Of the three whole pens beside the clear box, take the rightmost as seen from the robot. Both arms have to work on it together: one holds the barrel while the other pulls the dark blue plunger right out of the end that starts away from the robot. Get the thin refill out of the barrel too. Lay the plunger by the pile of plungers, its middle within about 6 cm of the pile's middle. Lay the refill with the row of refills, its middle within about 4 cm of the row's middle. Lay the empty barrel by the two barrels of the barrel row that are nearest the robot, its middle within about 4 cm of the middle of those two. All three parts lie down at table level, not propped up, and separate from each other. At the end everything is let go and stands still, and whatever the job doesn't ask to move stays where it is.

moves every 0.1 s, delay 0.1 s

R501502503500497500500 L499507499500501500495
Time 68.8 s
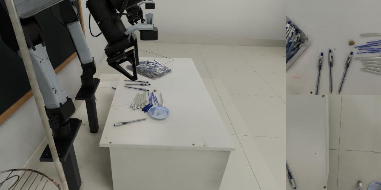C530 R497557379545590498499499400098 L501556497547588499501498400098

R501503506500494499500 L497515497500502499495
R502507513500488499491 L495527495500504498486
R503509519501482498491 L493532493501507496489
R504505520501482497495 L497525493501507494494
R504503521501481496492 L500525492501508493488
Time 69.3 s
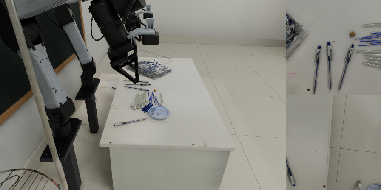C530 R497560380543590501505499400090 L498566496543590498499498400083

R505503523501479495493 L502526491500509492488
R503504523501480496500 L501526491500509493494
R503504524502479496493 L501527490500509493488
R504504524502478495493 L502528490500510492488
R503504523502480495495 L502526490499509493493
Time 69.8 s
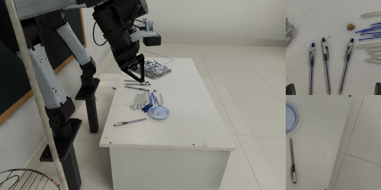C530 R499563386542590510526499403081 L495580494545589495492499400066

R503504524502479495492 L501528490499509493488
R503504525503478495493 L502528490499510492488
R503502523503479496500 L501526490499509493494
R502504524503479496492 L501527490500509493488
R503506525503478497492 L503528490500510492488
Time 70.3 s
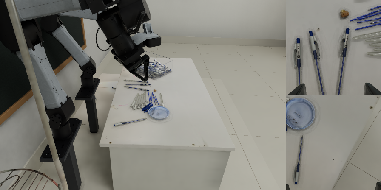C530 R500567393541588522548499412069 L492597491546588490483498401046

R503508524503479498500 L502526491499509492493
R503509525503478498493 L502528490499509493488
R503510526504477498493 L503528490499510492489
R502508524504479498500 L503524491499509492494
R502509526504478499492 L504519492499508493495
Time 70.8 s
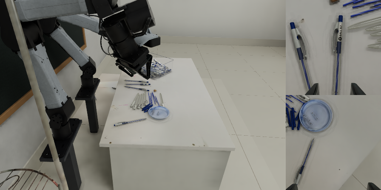C530 R501569400537588531565499424057 L489611489548587487476499403026

R502510528504475498493 L506512493499507492495
R502512532505472499489 L507504494499506493500
R502514532505471499493 L506500495499504495500
R501513532505471499489 L506495496499503495500
R500512533506470499492 L505496496499503496500
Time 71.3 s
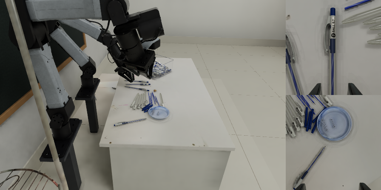C530 R503574408528587541583500445044 L489619487550585484470500405022

R500510532506471499489 L503497496499503497500
R500508530506473499493 L501497496498503498500
R499502524506478498500 L500498496
R497498522506481498493 L500499497
R496497519505483499493
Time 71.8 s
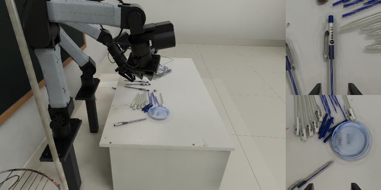C530 R505581417513586550597500475029 L490618486552584482468500405022

R496498519505485500500
R495499517505486501500
R494499515505488502500
R494498515505489502500
R494498516505489502500
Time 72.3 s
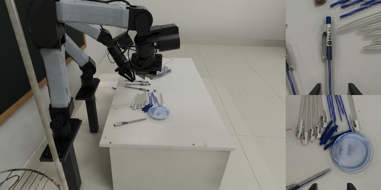C530 R506582421507585552599498490024 L490618486552583481467499406022

R493498514505490503500
R493497511504493503500
R493496509504495503500
R492495508504497503500
R492495508504497503500
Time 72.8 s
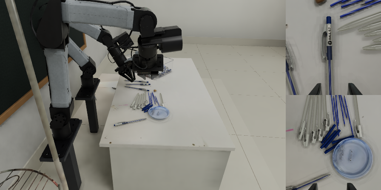C530 R507583423504585553600498497024 L490618486552583481467499406022

R492495507504497503500
R493496506503498503500
R496497504502499502500
R497499503
hold
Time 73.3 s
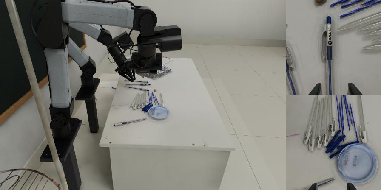C530 R505582425501583556600500499024 L490618486552583481467499406022

hold
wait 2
L500507501
L501514502
L501519503500499500500
L503517503
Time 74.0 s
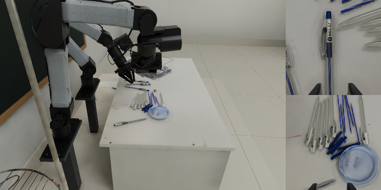C530 R505582426500583556600500499024 L489621486551584481468498405022

L505512502
L507508502501500497500
L507506502501500497500
L506505502501500497500
L505506502501500497500
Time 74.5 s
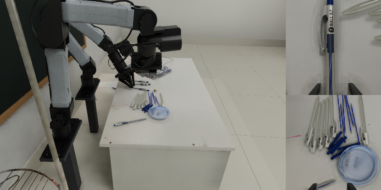C530 R505582426500583556600500499024 L489627487550585481469498405022

L504506501
L503506501
L503502501
L503500501
hold
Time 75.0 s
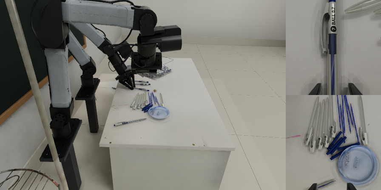C530 R505582426500583556600500499024 L490629487552584482469499405022

hold
L501500500501501500478
L501500500501501500478
L500500500500501500493
L500500500500500500494
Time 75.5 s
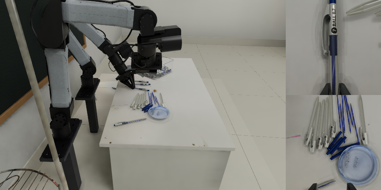C530 R505582426500583556600500499024 L490629487552583482468499405007

L500500500500500500494
L500494500500502500494
L500488499500503500494
L500480497499508499494
L502472494499513498494
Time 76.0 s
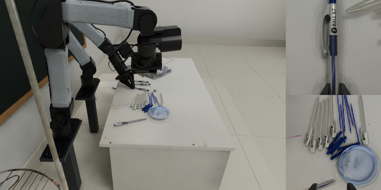C530 R505582426500583556600500499024 L489629487551584482467500406007

L504475488497519495494
L504482482496524494494
L501489478495527494494
L502490476494528494494
L505487477493528492494
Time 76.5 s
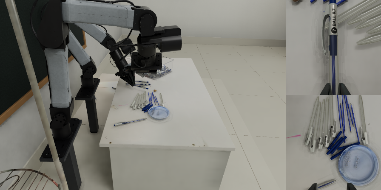C530 R505582426500583556600500499024 L490624485550582471450500414007

L507486477493528491494
R499503502 L506486477492529491494
R497507505499499500500 L505486476491529491494
R494515511497499500500 L504486476490529492494
R492520515496499499500 L503486476490528492494
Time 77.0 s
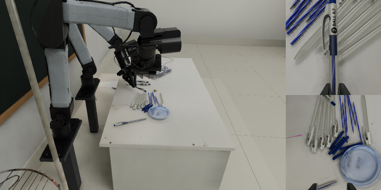C530 R504584426499583556600501499024 L492623478541577450424498435007

R492523518495500498500 L501486476489528493494
R494524518494500497500 L500485476489528494494
R497523518494501496500 L499486475489528495494
R499522517495501495500 L497486475489526496494
R502515512496502495500 L495487478489521498494
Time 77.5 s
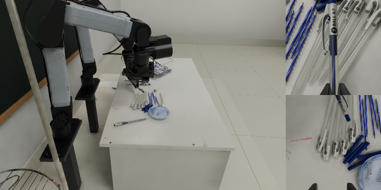C530 R497596434494587549600505504024 L495621472525569432406500466007

R504511510497502495500 L493488481490517500494
R505508509498502495500 L493488483491514501494
R503507508498502496500 L494489484491513501494
R502506507498501496500 L494489486491511502494
R503504506499501496500 L494490487492509502494
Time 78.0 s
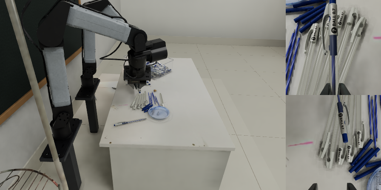C530 R495602438495590544600504504024 L495620468512565425401502486007

R504502504499501497500 L494490488493507503494
R503502504499501497500 L494489488493506503494
R503502504499501497500 L495490489493506504494
R501504505 L495490489492506504494
R502503504 L495490489493505504494
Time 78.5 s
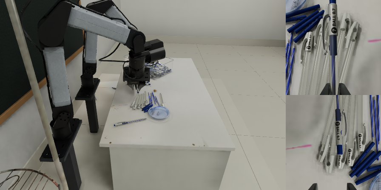C530 R494605440496591542600503503024 L495619466506563422400503494007

R503500502 L494490490493503504494
R504498501 L494490491494502504494
R504497501 L495491493494501505494
R503497501 L495491493495500505494
R503497501 L495491493495500505494
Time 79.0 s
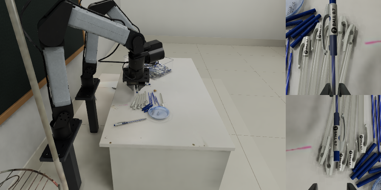C530 R494605441496591542600503503024 L495619465503561421400503498007

R502497501 L495492494495500504494
R502498500 L497494496497500503494
R501498500 L498497498
hold
hold
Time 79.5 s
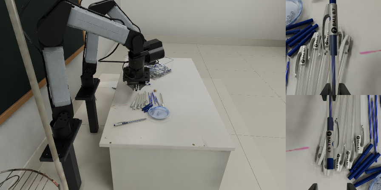C530 R495605441498591542600501503024 L494617464501558419400500498007

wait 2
R500502501
R500503502
R499507504
R498510506
R499510505
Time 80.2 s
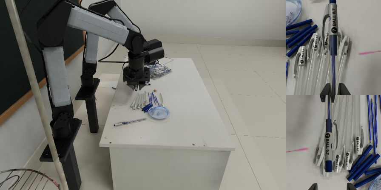C530 R495606442498591542600500503024 L494617463501558418400499498007

R500509505
R501509505
R500511505
R500510504
R501510504
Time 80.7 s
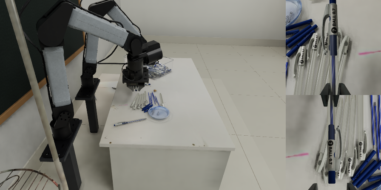C530 R494608443499590543600500503024 L494617463501558418400499498007

R501510503499501502500
R500510503
R499510501498501503500
R499510501498501503500
R499510500498501503500
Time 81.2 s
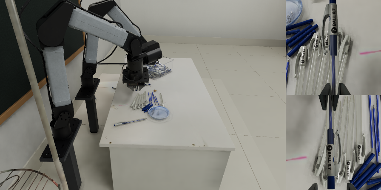C530 R495608444500590543600499503024 L494617463501558418400500498007

R499510500499501503500
R499508500
R499504500
hold
hold
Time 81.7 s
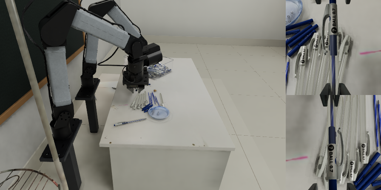C530 R494610444498591542600501502024 L494617463501558418400500498007

hold
R500500500500500500476
R500500500500500500476
R500500500500500500492
hold
hold
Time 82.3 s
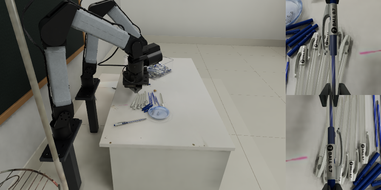C530 R494610444498591542600501501004 L494617463501558419400500498007

hold
R500499498
R500498495
R500496490
R500494485
R499491480
R499489476
R500486472
R499486472
R499488477499498498497
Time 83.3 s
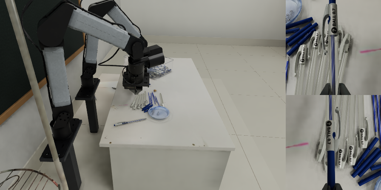C530 R495609438497590543600503500004 L494617464501559419400500499007

R499488480499497498497 L499498499
R499489482499497498497 L499498499
R500488482499498497497 L499498499
R500487483499499497497 L500498499
R500486487500498497496 L501498499
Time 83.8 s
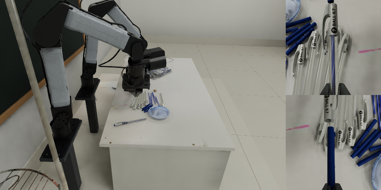C530 R495608431497590542600503500004 L493617464500559419400499499007

R500486488500498497497 L501498499
R500486489500498497496 L502498499
R501485489500498497497 L502499499
R502485492500498496497 L502499500
R502486495500498496496
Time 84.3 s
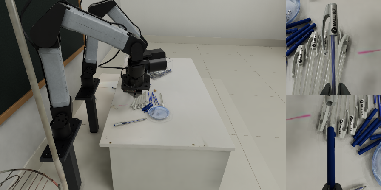C530 R494607428496591542600504501004 L493617463500558419400499499007

R501487497500498496497
R501488497500499497497
R502488498501499497496
R502488498500499497496
R502490498500499497496
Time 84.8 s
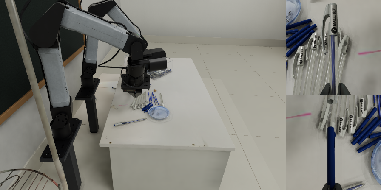C530 R494606427496591542600503501004 L494617463500558419400499499007

R501494498
R499498498
hold
hold
hold
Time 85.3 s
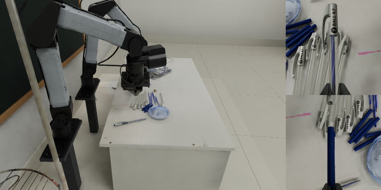C530 R495603427498591542600501502004 L494617463500558419400499499007

hold
R503507500503498500497 L505500502502499500494
R506512499505495500496 L509499505505499500494
R510526499510490501496 L519499511512498500494
R512539501515485502496 L526500517518497501494
R513547503518481504496 L530502520522497503494
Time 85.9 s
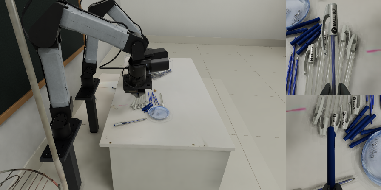C530 R497606424497590544600500506004 L498615465503561421400501497007

R510545505519480503497 L528504521523497504494
R507532507517483501496 L519507518520496505494
R507522509515487498497 L511510515519496507494
R507516509513490498496 L507511513518496507494
R505517508511493500497 L509511512517497506494
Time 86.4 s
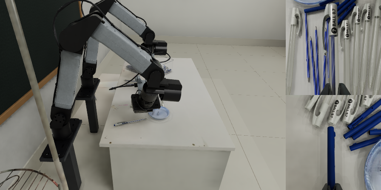C530 R501621423484582555597502525004 L509615470505576436400503495007

R502517506509495502496 L508509512515497504494
R499514505507497502497 L505511511515497504494
R499511506505498501497 L503512509515498503494
R498510506505499501496 L503513507516498503494
R497511506504500503496 L505513507516498502494
